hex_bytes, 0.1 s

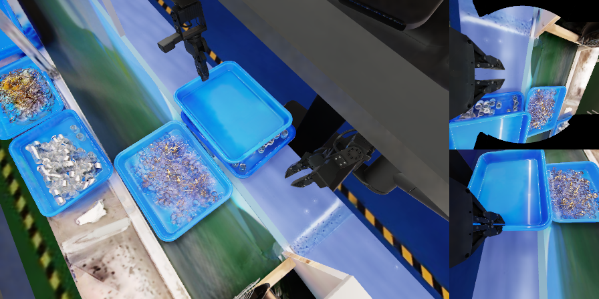R -84 776 645, 17 94 -30, -58 34 74, 3. L 217 761 223, -48 87 -10, -62 -26 74, 27. Camera 866, 0 92 39, 100 0 0

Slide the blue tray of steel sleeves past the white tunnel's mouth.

80995678C800800800FFF7B290588C7E97B07E6BD0
